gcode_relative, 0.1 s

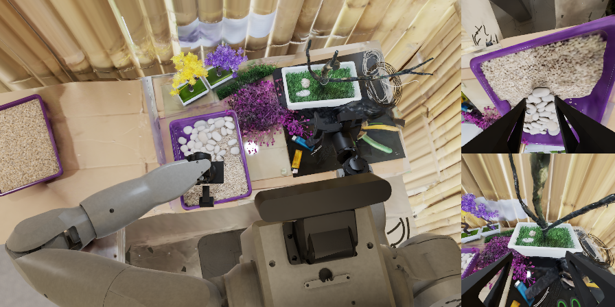R 443 -246 210, 94 0 -34, -1 -100 -1, 89. L 342 138 70, 3 -13 -99, 17 98 -12, 47. Camera 103 138 1365, 23 -6 -97, -17 -98 2

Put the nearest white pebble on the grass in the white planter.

T1 G91 G1 X0.0 Y0.0 Z0.0 A0.0 B0.0 C0.0 S89.3
T2 G91 G1 X0.0 Y-0.4 Z-2.0
